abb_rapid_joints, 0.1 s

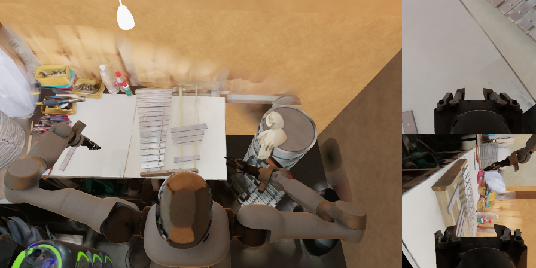R joints -26 5 -57 108 -48 23 33, 369 -182 181, 43 87 -25, 9 23 97, 74. L joints 112 19 -36 -76 -70 25 40, 461 551 124, 25 -16 -95, -54 -84 0, 37. Camera -115 -30 1385, 47 -1 -88, 2 -100 2
T_ROB_R: MoveAbsJ [-25.9,5.0,-57.2,107.8,-47.9,22.6,33.0], vmax, fine, tool0;
T_ROB_R: g_MoveTo 73.8;
T_ROB_L: MoveAbsJ [112.3,19.3,-35.9,-76.0,-69.9,25.1,40.0], vmax, fine, tool0;
T_ROB_L: g_MoveTo 37.3;

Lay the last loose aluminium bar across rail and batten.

T_ROB_R: g_MoveTo 74.9;
T_ROB_L: MoveAbsJ [110.4,16.1,-32.7,-67.9,-69.0,24.6,43.9], vmax, fine, tool0;
T_ROB_L: g_MoveTo 37.8;
